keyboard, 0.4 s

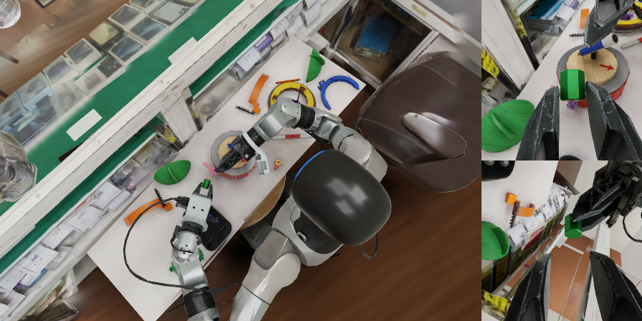R -52 730 162, -74 31 -59, -1 -89 -45, 29. L -92 744 114, 20 37 91, 95 15 -27, 18. Camera 919, 0 97 24, 100 0 0

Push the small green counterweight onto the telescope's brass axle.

L> x18
